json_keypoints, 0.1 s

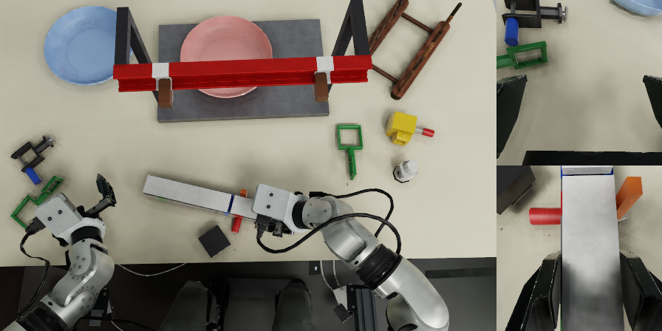R 282 -43 24, 15 65 -74, 98 -22 1, 38. L 304 290 61, 82 38 -42, 50 -83 24, 89. Camera 136 -21 830, 28 1 -96, 2 -100 0
{"right": {"points": [263.5, -121.0, 113.0, 253.4, -36.2, 23.9, 309.8, -48.8, 24.2]}, "left": {"points": [204.8, 244.8, 111.5, 331.0, 244.7, 73.5, 276.0, 335.6, 47.7]}}

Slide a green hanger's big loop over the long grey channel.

{"right": {"points": [263.5, -121.0, 113.0, 271.8, -40.3, 24.0, 291.4, -44.6, 24.1]}, "left": {"points": [178.3, 267.2, 108.7, 296.4, 300.4, 59.7, 216.8, 374.4, 42.0]}}
